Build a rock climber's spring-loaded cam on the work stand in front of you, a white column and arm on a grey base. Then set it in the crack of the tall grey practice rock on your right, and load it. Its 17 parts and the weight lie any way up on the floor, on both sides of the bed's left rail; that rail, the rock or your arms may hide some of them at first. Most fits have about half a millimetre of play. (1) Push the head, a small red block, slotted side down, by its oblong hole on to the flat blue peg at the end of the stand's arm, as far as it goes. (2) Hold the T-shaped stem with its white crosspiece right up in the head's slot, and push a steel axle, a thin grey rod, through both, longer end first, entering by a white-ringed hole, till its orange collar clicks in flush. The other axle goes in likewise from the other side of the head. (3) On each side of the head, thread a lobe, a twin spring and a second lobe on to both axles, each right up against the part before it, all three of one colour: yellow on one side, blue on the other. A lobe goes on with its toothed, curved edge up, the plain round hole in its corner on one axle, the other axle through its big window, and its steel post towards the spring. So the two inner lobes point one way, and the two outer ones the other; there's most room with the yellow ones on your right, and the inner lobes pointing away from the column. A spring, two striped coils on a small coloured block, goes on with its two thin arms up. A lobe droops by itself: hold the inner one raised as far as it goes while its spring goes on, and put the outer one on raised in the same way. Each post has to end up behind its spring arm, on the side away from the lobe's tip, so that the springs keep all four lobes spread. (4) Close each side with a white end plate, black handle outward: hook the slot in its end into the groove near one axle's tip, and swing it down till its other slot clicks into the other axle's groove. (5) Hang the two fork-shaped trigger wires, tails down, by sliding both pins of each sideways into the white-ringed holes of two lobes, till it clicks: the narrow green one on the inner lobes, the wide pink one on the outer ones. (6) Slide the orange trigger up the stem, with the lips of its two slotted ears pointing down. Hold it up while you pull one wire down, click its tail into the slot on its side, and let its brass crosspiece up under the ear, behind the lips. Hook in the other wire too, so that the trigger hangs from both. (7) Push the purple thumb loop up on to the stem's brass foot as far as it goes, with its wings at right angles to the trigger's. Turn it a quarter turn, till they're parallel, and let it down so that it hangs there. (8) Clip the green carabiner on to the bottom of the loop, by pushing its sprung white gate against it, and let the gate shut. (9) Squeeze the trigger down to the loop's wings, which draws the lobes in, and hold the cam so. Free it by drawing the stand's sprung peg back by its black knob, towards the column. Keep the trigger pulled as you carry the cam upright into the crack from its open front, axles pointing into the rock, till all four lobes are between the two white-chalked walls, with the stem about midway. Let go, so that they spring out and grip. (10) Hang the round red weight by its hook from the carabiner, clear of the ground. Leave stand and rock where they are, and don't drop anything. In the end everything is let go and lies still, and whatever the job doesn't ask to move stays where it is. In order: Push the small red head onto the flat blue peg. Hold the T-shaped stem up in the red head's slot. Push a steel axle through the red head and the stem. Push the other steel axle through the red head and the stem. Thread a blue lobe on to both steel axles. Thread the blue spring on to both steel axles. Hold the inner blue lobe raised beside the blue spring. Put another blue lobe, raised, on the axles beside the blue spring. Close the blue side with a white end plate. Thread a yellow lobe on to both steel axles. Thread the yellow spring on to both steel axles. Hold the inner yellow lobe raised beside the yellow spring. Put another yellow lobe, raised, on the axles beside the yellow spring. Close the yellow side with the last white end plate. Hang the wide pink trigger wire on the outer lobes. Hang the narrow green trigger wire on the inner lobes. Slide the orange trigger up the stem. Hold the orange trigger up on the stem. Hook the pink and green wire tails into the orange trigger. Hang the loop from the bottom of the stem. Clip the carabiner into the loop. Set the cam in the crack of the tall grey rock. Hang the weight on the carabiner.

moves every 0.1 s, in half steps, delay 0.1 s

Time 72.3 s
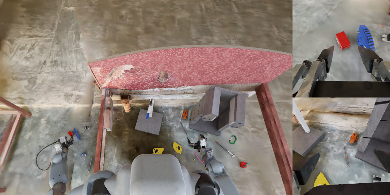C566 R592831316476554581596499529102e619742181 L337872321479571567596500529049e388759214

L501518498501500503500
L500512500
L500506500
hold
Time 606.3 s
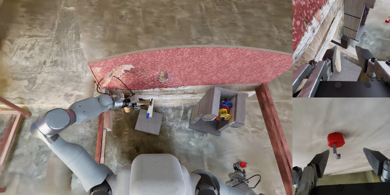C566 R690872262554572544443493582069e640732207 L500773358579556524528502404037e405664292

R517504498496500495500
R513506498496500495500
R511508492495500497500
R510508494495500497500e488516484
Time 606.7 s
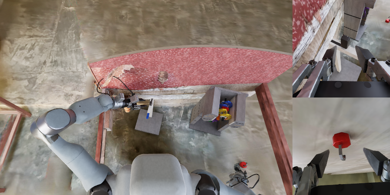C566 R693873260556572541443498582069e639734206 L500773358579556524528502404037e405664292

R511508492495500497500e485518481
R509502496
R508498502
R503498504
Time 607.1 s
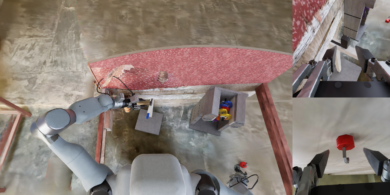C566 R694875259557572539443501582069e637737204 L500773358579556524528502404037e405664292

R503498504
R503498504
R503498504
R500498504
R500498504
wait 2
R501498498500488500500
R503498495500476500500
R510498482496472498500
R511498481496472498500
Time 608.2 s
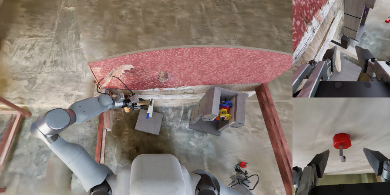C566 R694874260552572546434500575069e637736203 L500773358579556524528502404037e405664292

R509498484498470499500e492504485
R510498482499470497500e489510483
R512498482499486497500
R513498489
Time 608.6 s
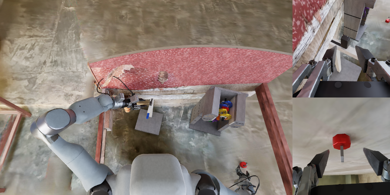C566 R695874257543572555421501561069e636737202 L500773358579556524528502404037e405664292

R503500499
hold
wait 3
R509518512500504500500
R519532524500506500500
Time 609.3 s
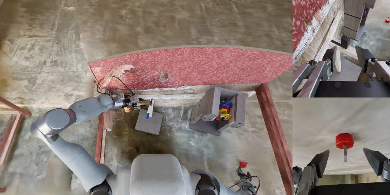C566 R696874257543572554420502561069e636738202 L500773358579556524528502404037e405664292

R521534528502508501500
R516520516500506500500
R512516511
R510518510
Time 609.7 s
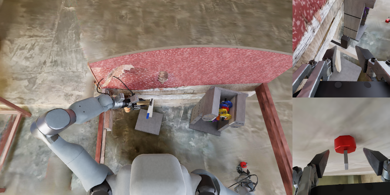C566 R700880261545572553423501564069e634745204 L500773358579556524528502404037e405664292

R509518512500502500500
R509514509
R506510506
R504512505
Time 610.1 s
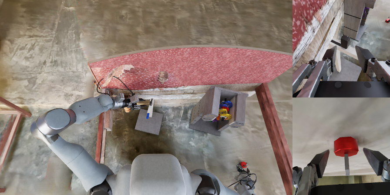C566 R701882263545572552423502564069e632748206 L500773358579556524528502404037e405664292

R506512506
R505512507
R504508505
R502506501
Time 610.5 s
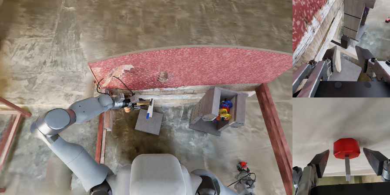C566 R703884265545572552423502564069e631751208 L500773358579556524528502404037e405664292

R499504497
R498502499
R496502498
R496502498
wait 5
R500502500500502500460
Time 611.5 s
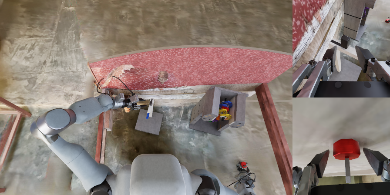C566 R703885265545572552423502564069e631752208 L500773358579556524528502404037e405664292

R500500500500502500460
R499500502502500501460
R499500502502500501460
R502500501500500500460
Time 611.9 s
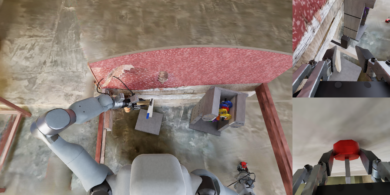C566 R703885265545572552424501565049e631752208 L500773358579556524528502404037e405664292

R502500501500500500460
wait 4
R499484497
R496470495
R499458497
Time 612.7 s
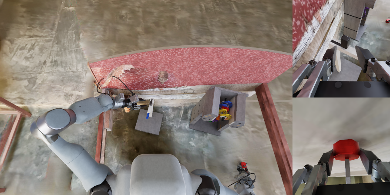C566 R701884264545573552424501565049e632750207 L500773358579556524528502404037e405664292

R503452504
R500454504
R497456501
R490460515
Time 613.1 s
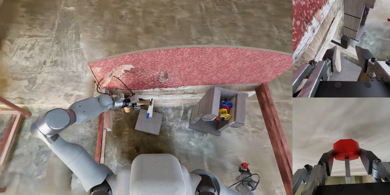C566 R701877262545573552424501565049e635741205 L500773358579556524528502404037e405664292

R480464528501496498490
R465472552503494499490
R458480561504492497490
R461486559504492497490
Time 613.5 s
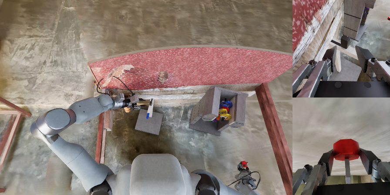C566 R696872267544573552422502563049e638735205 L500773358579556524528502404037e405664292

R460490558501492498490
R459490562501492498490
R452488572503490499490e500504504
R470490547503494499490e496506495
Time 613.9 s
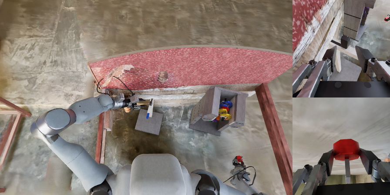C566 R687871277542572555419503558049e640734208 L500773358579556524528502404037e405664292

R472490546503498499490
R468490555502496496490
R451488573504490497490
R470490552504494500490
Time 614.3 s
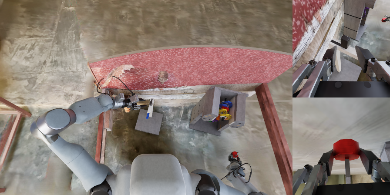C566 R682870284542572555417504556049e639735208 L500773358579556524528502404037e405664292

R471490546503494499490
R464490553501494498490
R450488571503490499490
R471488553503494499490
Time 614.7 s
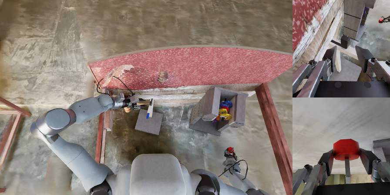C566 R673870294539572558415505552049e640737210 L500773358579556524528502404037e405664292

R472490546503494499490
R466490554502494496490
R450488571504492497490
R466490550503494499490
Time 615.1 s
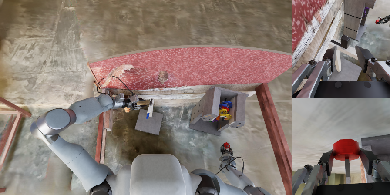C566 R666869303537571559412506548049e639739213 L500773358579556524528502404037e405664292

R470490547503494499490
R464490553501494498490
R450488571503492499490
R469488549504494500490
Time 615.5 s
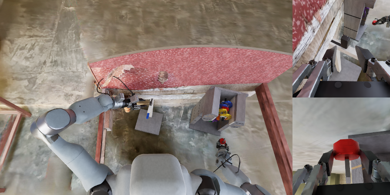C566 R659869312535571561410507544049e639742215 L500773358579556524528502404037e405664292

R472488546503496499490
R464490553502494496490
R449486573505492498490
R469488549504496500490
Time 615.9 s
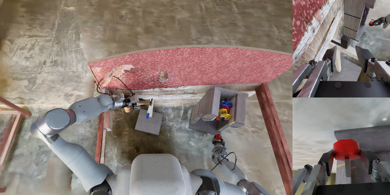C566 R652868321533571562409508540049e637746217 L500773358579556524528502404037e405664292

R472488546503496499490
R464490553501494498490
R454488564503492499490
R471486548503494499490
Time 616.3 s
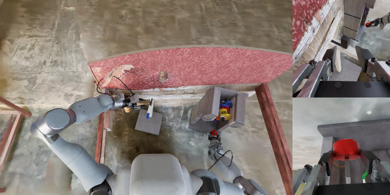C566 R644868329531571564407508536049e636751220 L500773358579556524528502404037e405664292

R478488540
R480490537503496499490
R477490538
R486490531504496497490
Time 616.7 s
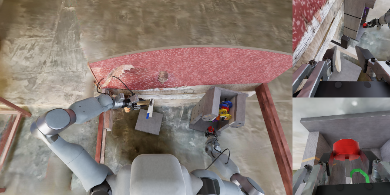C566 R639867336529571565406508533049e634754223 L500773358579556524528502404037e405664292

R488490526
R491492520
R494492519
R494490519501498498490
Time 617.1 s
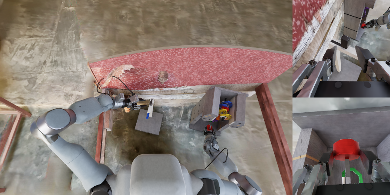C566 R636867339528570566406508532049e633756224 L500773358579556524528502404037e405664292

R494490519
R493490521
R496490516
R500492509
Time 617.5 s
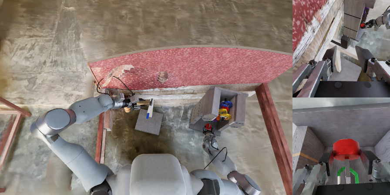C566 R635867341528570565405509531049e632757226 L500773358579556524528502404037e405664292

R503492506
R503492506
R503492506
R502492505
R502494505
R502496505
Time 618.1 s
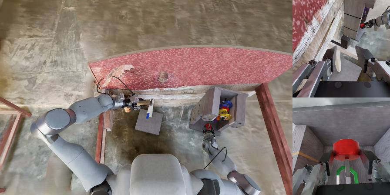C566 R635866342528570566405509531049e632758226 L500773358579556524528502404037e405664292

R503496504
R503496504
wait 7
R500500504501504507490
R500500512502508513490
R506498515501508510490
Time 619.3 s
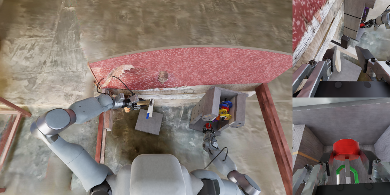C566 R635866343527570566406506533049e632758226 L500773358579556524528502404037e405664292

R504500514501506507490
R500502509500504504490
R501504510
R503504511
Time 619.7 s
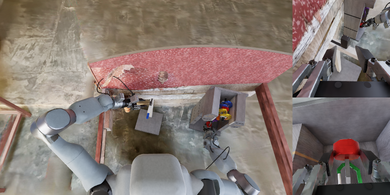C566 R636865346527571565407502536049e632759227 L500773358579556524528502404037e405664292

R502502508
R502504508
R502506508
R501504507
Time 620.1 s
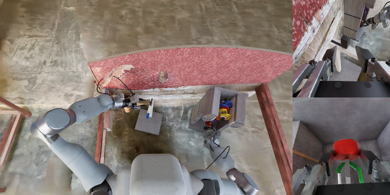C566 R637865348527571565407502537049e631759228 L500773358579556524528502404037e405664292

R501506507
R500508509
R501508507
R500510504
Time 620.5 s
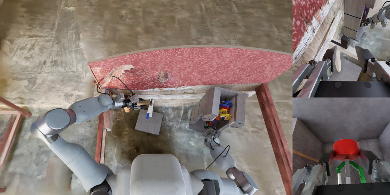C566 R638865350527571565407502537049e631760230 L500773358579556524528502404037e405664292

R498514504
R497518501
R497520501
R498516499
